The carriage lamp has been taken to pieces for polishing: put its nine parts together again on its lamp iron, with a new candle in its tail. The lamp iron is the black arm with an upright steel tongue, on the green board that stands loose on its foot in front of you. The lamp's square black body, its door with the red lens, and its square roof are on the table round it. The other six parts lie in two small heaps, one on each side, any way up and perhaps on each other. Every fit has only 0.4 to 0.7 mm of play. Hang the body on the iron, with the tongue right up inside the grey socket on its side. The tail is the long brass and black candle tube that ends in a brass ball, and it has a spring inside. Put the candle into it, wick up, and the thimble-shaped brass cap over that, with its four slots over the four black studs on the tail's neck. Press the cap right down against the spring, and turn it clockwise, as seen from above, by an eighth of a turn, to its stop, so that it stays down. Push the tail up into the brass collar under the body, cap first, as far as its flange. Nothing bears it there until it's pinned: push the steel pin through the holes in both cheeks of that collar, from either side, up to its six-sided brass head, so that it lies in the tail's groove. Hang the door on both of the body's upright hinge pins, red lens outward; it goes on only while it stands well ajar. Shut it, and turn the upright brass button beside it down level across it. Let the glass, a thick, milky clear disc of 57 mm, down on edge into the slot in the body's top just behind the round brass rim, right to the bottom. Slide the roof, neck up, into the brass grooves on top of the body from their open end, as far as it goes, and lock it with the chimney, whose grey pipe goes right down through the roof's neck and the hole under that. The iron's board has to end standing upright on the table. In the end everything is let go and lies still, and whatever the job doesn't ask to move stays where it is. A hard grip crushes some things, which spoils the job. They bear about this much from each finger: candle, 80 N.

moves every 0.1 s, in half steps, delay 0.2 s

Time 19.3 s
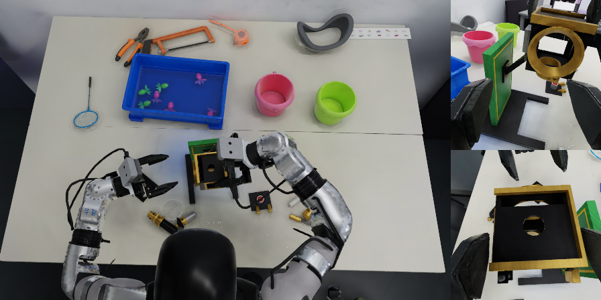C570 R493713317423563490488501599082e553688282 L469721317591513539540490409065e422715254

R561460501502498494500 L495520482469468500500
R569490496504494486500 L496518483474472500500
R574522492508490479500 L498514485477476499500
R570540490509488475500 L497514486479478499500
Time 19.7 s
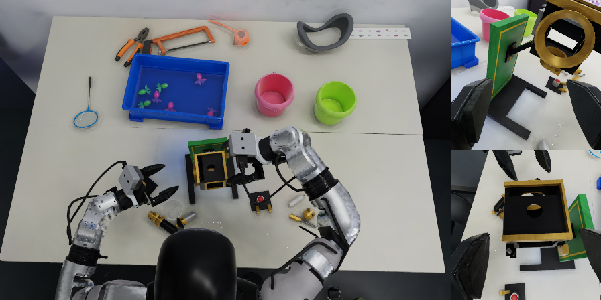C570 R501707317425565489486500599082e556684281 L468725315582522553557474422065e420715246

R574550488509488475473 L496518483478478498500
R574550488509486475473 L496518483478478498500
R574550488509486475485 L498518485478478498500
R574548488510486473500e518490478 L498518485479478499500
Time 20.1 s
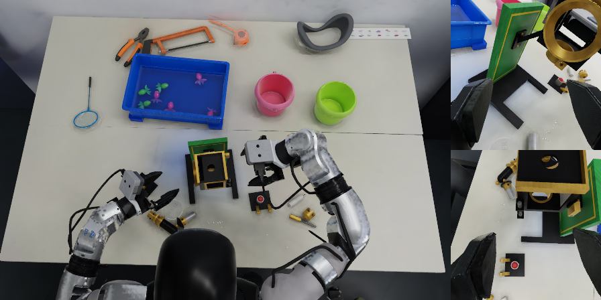C570 R513712315434574488479497598064e560683277 L467728313574530561567465435065e421716242

R577548487510488473500e517488477 L496520483477478499500
R575550486508488472500 L497520482477480499500
R572550487509488475500 L497520482477480499500
R577552487507488474500 L497520479478478498500
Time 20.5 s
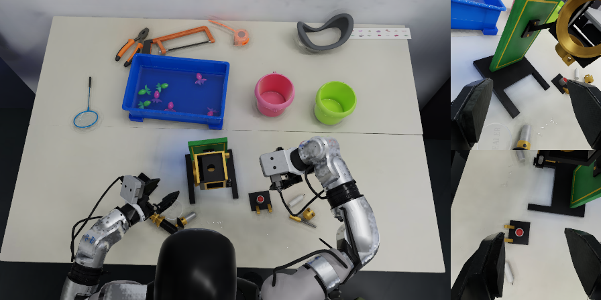C570 R526720313447584488470495595056e563682273 L466731311565537566575458450065e422717238

R576548489509488475500 L497520479478478498500
R573552489510488473500 L498522480477478499500
R575556490509488470500 L498522480477480499500
R567554491508488472500 L499522478477482499500
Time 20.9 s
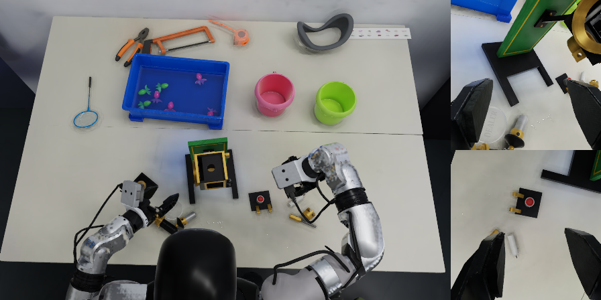C570 R538728311461592490462494592056e565683270 L465734309556545570581452466065e424718236

R563560495508488472500 L498524477475480498500
R558568494508488472500 L499524476475478498500
R550564496507490474500e500506500 L501522477478480498500
R536570499507488474500 L501522477478480498500
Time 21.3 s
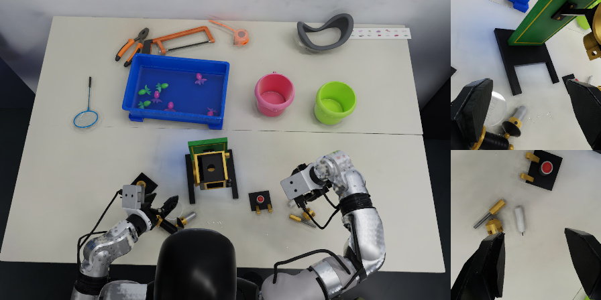C570 R548737311477597494453494588056e566684269 L464737306546555570585450484065e427720234

R527578505507488474500 L502524475475478498500
R521574504505490477500 L504522479476480497500
R524564503504494479500 L503524476474478496500
R521558504504496479500 L503526473472474496500
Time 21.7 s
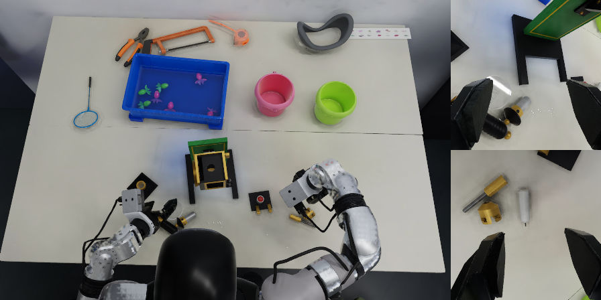C570 R551749312490599498445496584056e564687270 L462740304536563568586449502065e429722233

R519540500502498485500 L502528471467470496500
R518522495499500490500 L503530469466470497500
R516508494499502494500 L503530469466470497500
R513508491 L503530469467470496500
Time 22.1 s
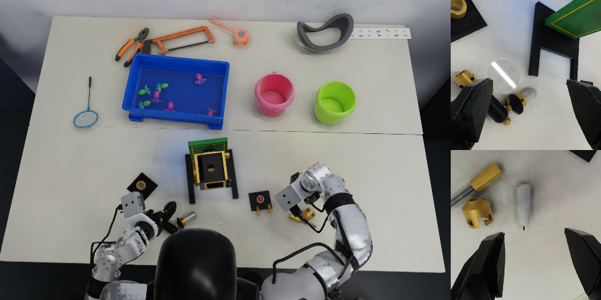C570 R552756314498600501442498581056e562691272 L461745301525574563583451525065e432723233

R511508490 L503530469467470496500
R511506490 L503530469466470497500
R507504493 L503530469466470497500
R505502496 L503528469469472497500e512506503
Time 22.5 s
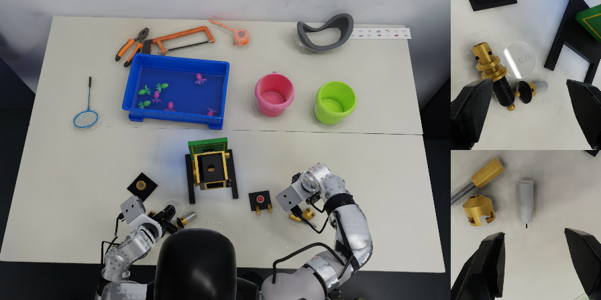C570 R553757313499600501443499582056e563691272 L460749297514585552575457550065e436726233

R504502498 L504522474478480498500e499500502
L503518481481484500500
L505518482482486498500
L503518481481484500500
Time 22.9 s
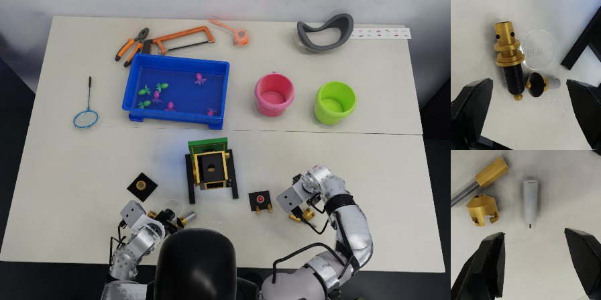C570 R554757313500600501443499582056e563691272 L459753293508592539566465567065e438726235

L505516482484486499500
L507516481485486498500
L511516479484486495500
L509514482488492497500
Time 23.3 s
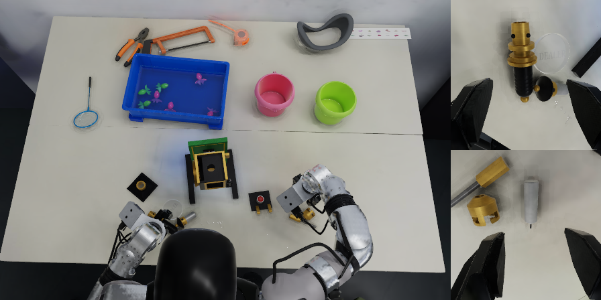C570 R554758313500600501443500582056e563691272 L458755292503595533560472575065e431724238

L509510486490496496500
L509508489495500497500
L505504492
L504504493
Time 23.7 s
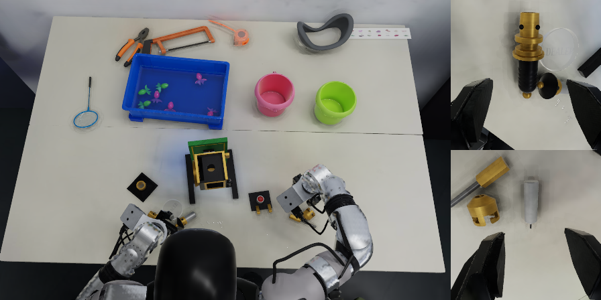C570 R554758313500600501443500582056e563691272 L458756290503596528555476580065e428722241

L504504493
L503502495
L502502497
hold
